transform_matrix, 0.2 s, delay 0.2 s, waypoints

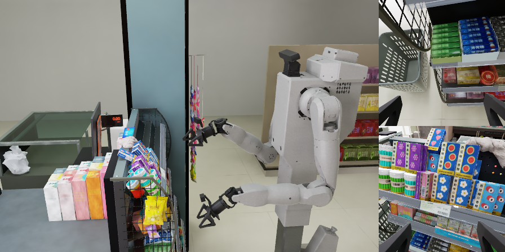R 640 30 165, 91 28 -29, 30 -95 1, 71. L 600 279 -161, 78 6 -62, -3 -99 -14, 89. Base. Camera 789 1653 846, -9 -93 -34, -100 10 0
right matrix: 0.277 0.300 0.913 0.640 0.095 -0.954 0.284 0.030 0.956 0.008 -0.293 0.165; gripper: 0.071
left matrix: 0.621 -0.034 0.783 0.600 -0.133 -0.989 0.062 0.279 0.773 -0.143 -0.618 -0.161; gripper: 0.089
base: 0.000 0.000 0.000

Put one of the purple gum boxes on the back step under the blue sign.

right matrix: 0.274 0.303 0.913 0.640 0.093 -0.953 0.288 0.030 0.957 0.006 -0.289 0.165; gripper: 0.072
left matrix: 0.624 -0.034 0.781 0.600 -0.133 -0.989 0.062 0.279 0.770 -0.143 -0.621 -0.161
base: 0.009 0.018 0.003
